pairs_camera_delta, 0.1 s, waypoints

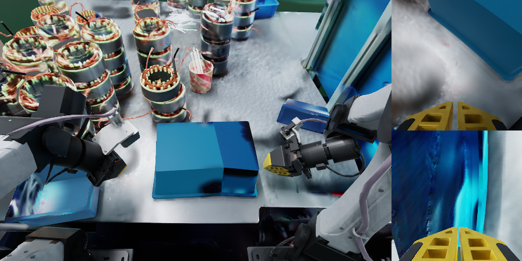R 184 88 589, -83 29 48, 55 57 61, 0. L -178 77 536, 32 28 91, 71 57 -42, 3. Camera 569, 1 -63 -77

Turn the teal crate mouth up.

R: position x=-1 y=+0 z=-1 rotation rx=-0.5 ry=-0.1 rz=-0.1 | L: position x=+32 y=+16 z=+31 rotation rx=+8.9 ry=+20.8 rz=+26.1 grip=-2
